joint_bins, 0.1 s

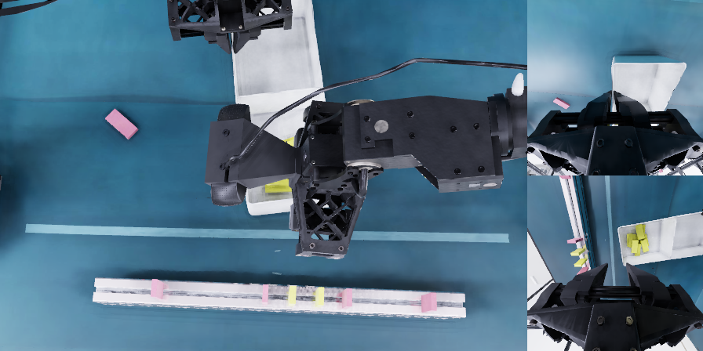R joints 1 11 7 0 65 4, -7 -38 152, 1 14 -99, 100 -6 1, 38. L joints 29 27 -4 1 66 -68, 227 60 62, 0 0 -100, 12 -99 0, 2. Camera -167 6 798, 27 1 -96, 1 -100 -1

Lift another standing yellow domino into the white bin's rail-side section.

141 125 132 123 121 143 164 128 128 128 128 128 128 0
